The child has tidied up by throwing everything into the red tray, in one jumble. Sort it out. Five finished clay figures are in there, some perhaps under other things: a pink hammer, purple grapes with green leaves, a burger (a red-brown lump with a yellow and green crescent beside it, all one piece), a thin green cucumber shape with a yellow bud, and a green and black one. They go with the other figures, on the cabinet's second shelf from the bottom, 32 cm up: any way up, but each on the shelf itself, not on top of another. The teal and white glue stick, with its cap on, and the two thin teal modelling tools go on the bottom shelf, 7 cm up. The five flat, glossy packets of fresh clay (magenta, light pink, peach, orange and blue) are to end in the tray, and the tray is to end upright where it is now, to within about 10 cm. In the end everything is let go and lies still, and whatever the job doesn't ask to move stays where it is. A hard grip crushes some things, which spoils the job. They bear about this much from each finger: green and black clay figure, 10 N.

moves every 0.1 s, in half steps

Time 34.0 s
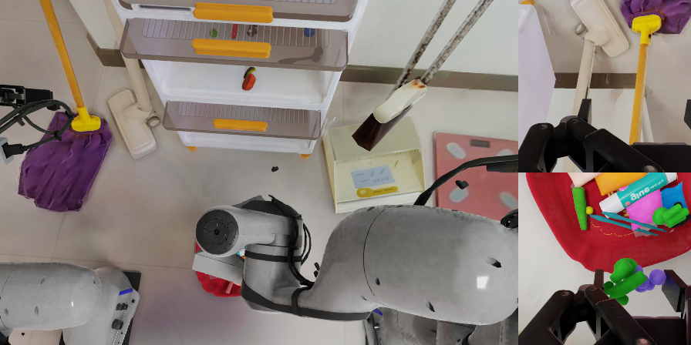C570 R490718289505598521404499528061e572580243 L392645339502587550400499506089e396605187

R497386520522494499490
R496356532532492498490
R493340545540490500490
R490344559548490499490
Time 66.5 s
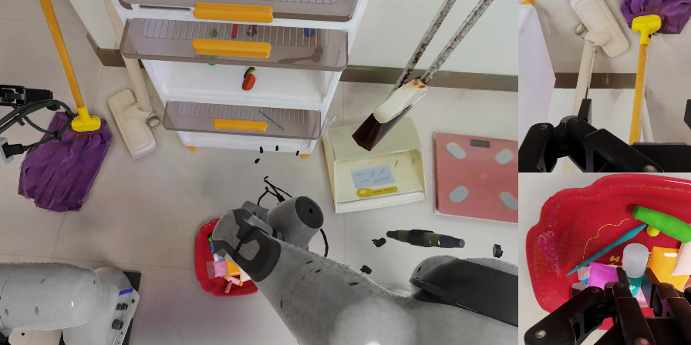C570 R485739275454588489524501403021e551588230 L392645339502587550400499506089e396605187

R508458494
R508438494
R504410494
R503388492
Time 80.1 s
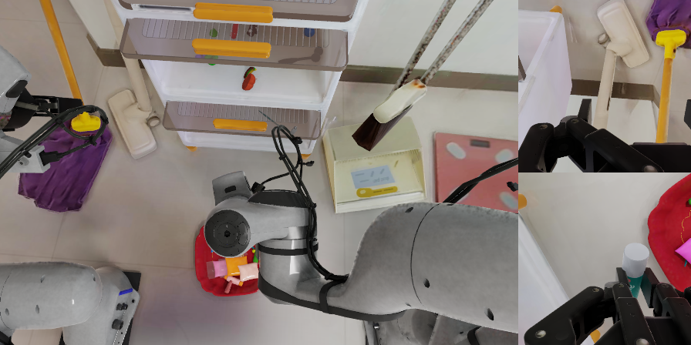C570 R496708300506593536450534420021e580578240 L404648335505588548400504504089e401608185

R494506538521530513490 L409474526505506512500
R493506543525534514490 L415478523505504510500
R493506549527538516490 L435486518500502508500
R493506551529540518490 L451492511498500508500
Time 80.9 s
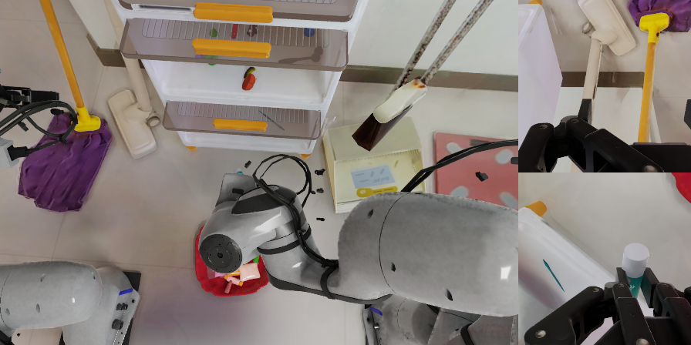C570 R494708312507582557418537457021e574580244 L394645338504586551400500508089e401606186

R497504550531538522490 L474498502498496504500
R497506550532536524490 L482500501
R495506550532534526490 L492500498
R493506549532534526490
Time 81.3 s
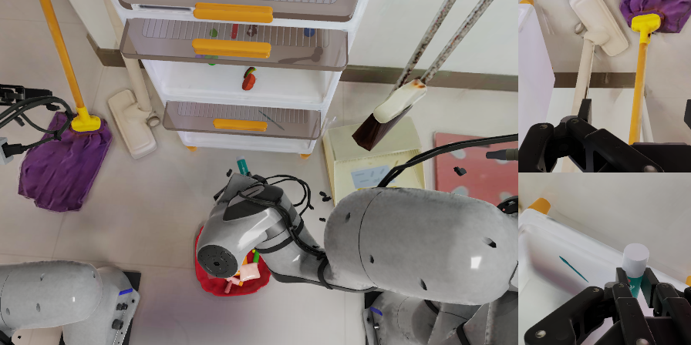C570 R493708319509573567407530480021e569581246 L391645339502586550400498506089e402605187

R495506548530532528490
R493506547532532528490
R493506545532530530490
R493506543532528530490
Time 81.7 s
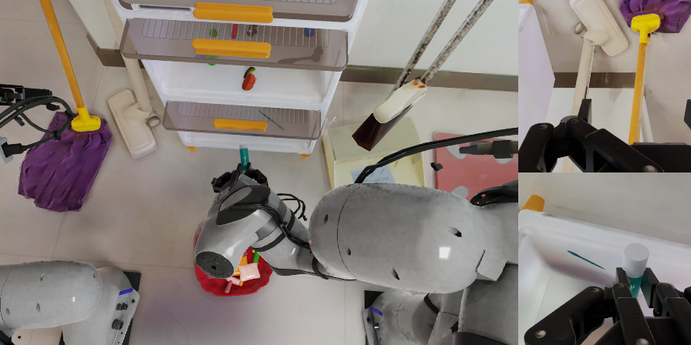C570 R493708326511564576401516501021e565583249 L391645339502586550400498506089e402604187

R491508543532526532490
R493508547532526532490
R494510559532524534490
R496512568532522534490
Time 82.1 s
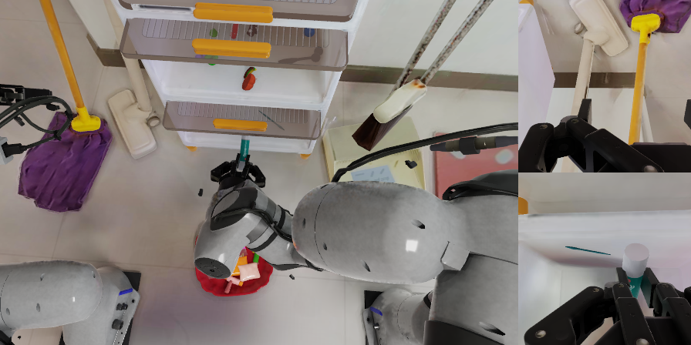C570 R492708333512553584401496516021e559586251 L391645339502586550400498506089e402604187

R501516584526516526490
R506520594519512519490
R508522600515508513490
R507520576510506507490
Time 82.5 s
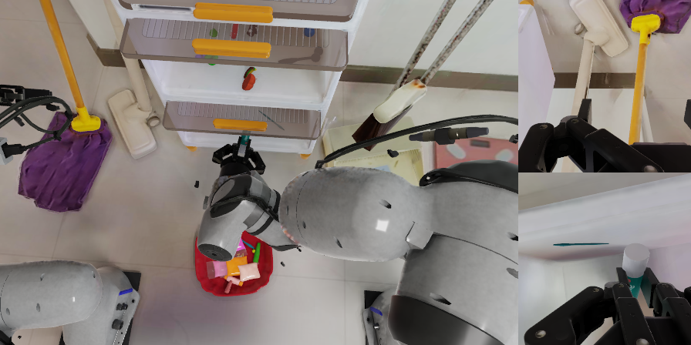C570 R492709346513545588404483523021e554589256 L391645339502586550400498507089e402605187

R509522576506502504490
R508524572
R511524573
R510524558
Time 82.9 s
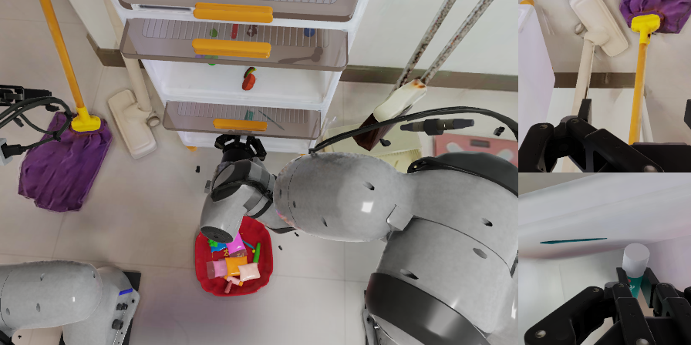C570 R493710356514542590405480524021e551592260 L391645338502586550400498507089e402605187

R509528548496496498490
R506528540496496498490
R506528536496494496490
R506526532496494496490
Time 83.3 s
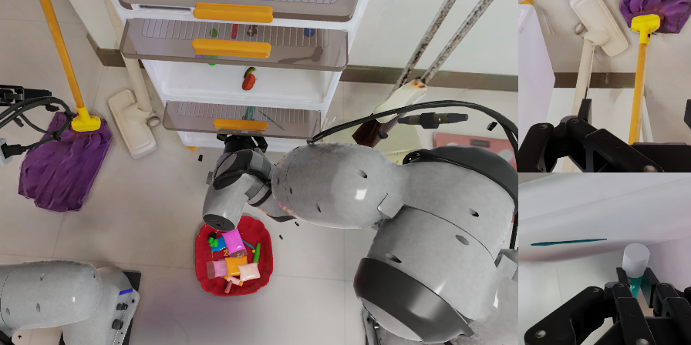C570 R494712362514542590405480524021e550594262 L391645338502586550400498507089e402605187

R506526528496494496490
R505526524496496498490
R505524522496496498490
R505524522494496498490
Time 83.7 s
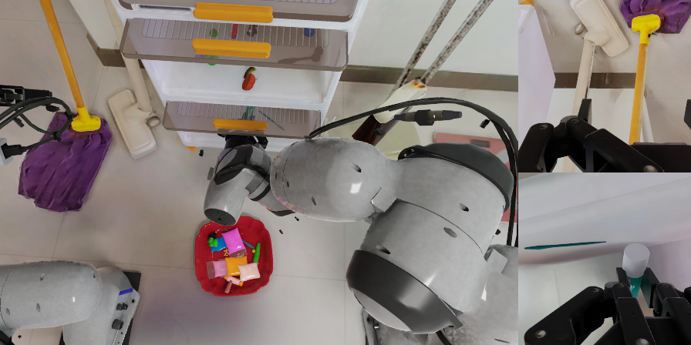C570 R494713365514542590405480524021e549596264 L392645338502586550400498507089e402605187

R507524522494494498490e503510524
R507522518496494496490
R507520512496494496490
R504518504496496496516
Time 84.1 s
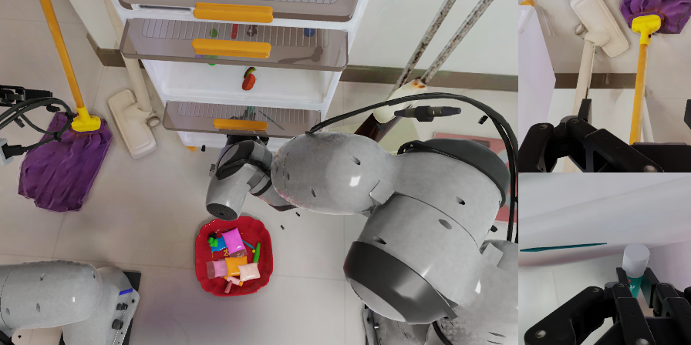C570 R495714367514542590405480524021e549597266 L392645338502586550400498507089e402605187

R502516500496496498516
R502514498496496498516
R504514498496496498509
R506514500496496498500
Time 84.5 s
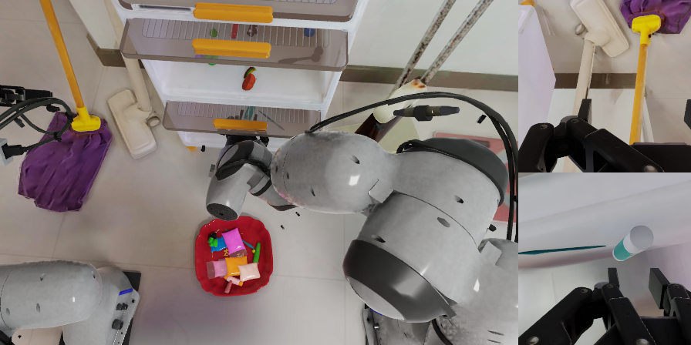C570 R494715367513543589405480523036e549597266 L392645338502586550400499507089e402605187

R506510500
R504506498
R502502496
R502500496
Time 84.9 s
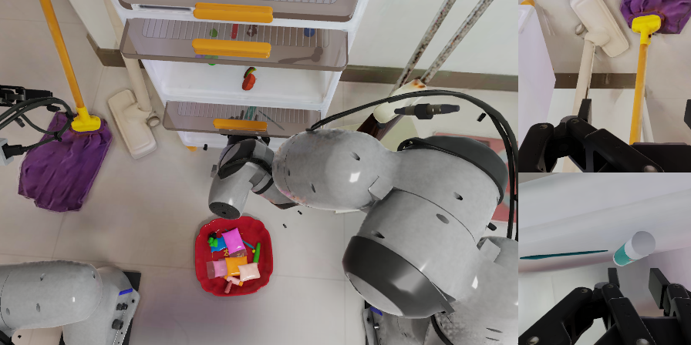C570 R495716368512544589405481523036e549597267 L392645338502586550400499507089e402605187

R502498496
R502498498
R502498498
R502496498
R502496498
R502496498
R502496498
R500496500
R500496500
R500496500
R500496500
hold
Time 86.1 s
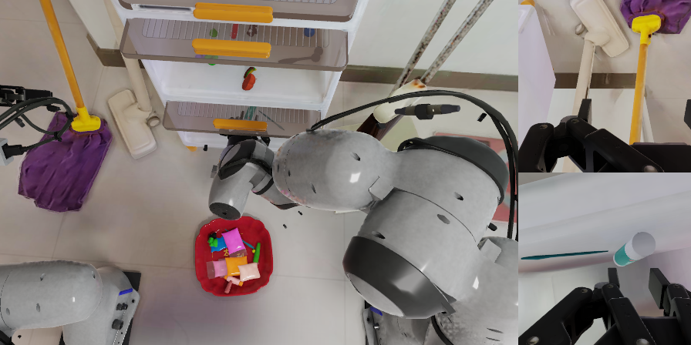C570 R495716367512544589404481523036e549597267 L392645338502586550400499507089e402605187

hold
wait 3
R499482488
R497466478
R493456450
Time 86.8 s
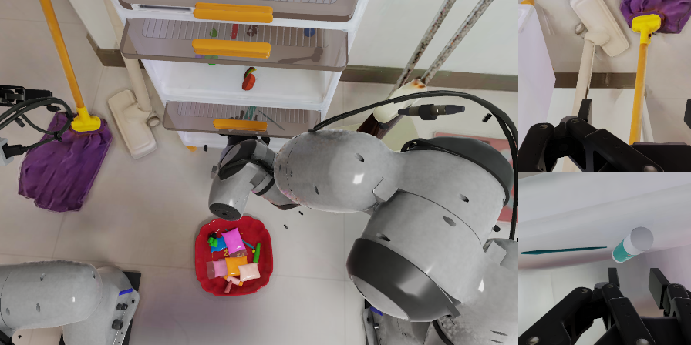C570 R494714366511544589404481522036e550596266 L392645339502586550400499507088e402605187

R491452426
R498464430
R499474420
R501486416500504496500
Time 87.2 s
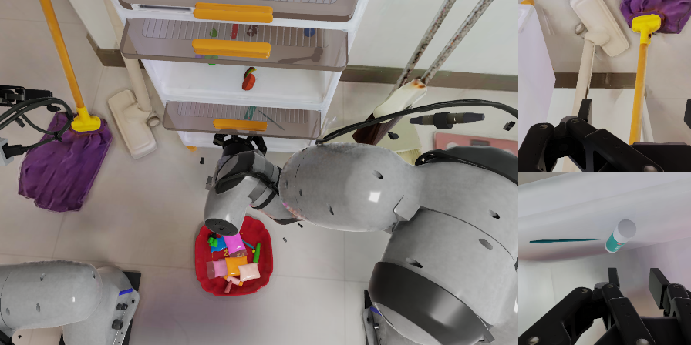C570 R492710356510545589404480520036e553592261 L392645339502586550400499507088e402605187

R500492406500504496500
R501494424500504496500
R497494422495500490539
R493494422489498483539
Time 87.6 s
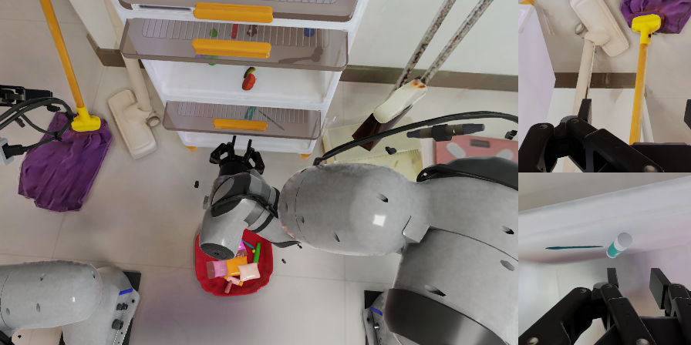C570 R490710344509546588403484519043e554589256 L392645339502586550400499507088e402605187

R491494418487496479537
R485494419480490473528
R483494423476486469519
R482498431470482466510
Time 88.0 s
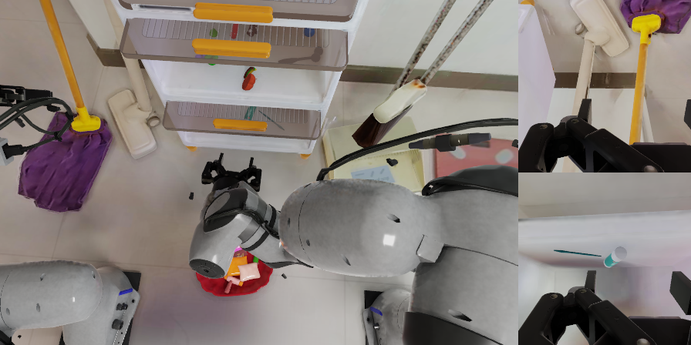C570 R487710332511554584401499513075e556587253 L392645339502586550400499507088e402605187

R478500437466478466500
R476502443466476466500
R477504445464474466500
R475504445464472468500
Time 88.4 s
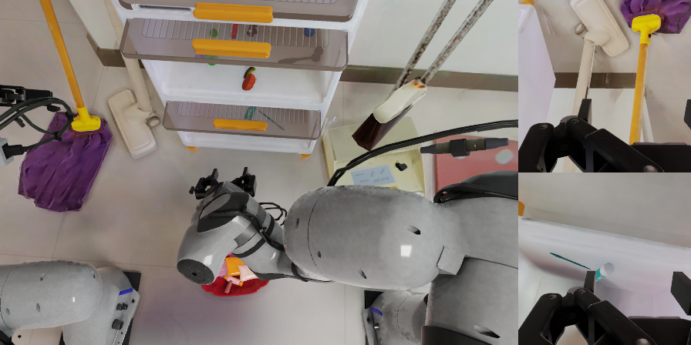C570 R484710323511565575402518498076e559586250 L392645339502586550400499507088e402605187

R473506446464472468500
R471504450464470470500
R469506450464468472500
R467506452464468474500
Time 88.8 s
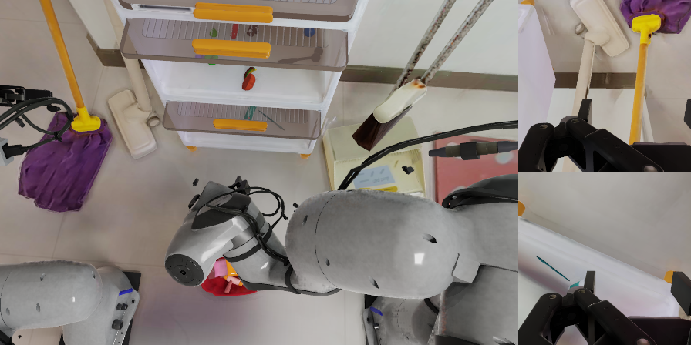C570 R480711314510575565408531478076e561585249 L392645339502586550400499507088e402605187

R467506452464466474500
R465506452464466476500
R465504452465464478500
R463504452465464480500
